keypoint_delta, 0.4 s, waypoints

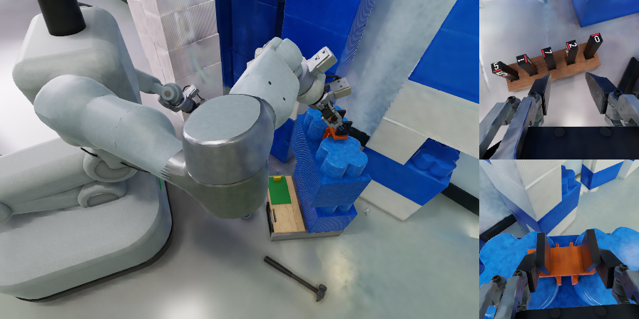R 300 488 518, 71 70 5, 9 -2 -100, 57. L -150 864 933, 49 82 29, 52 0 -86, 43. Camera 1022, 0 79 62, 100 0 0

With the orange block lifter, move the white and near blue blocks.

R532499503503501459495503539 L500500500498500504502500496
